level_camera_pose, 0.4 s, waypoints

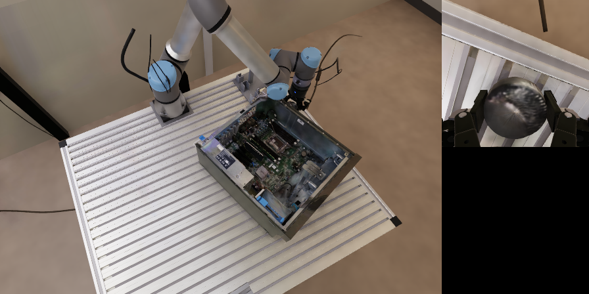R 342 982 731, 0 100 0, 76 0 -65, 66. Camera 997, 0 89 46, 100 0 0
R586746433500600500576500435066

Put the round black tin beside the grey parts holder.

R586747433500600500576500435026
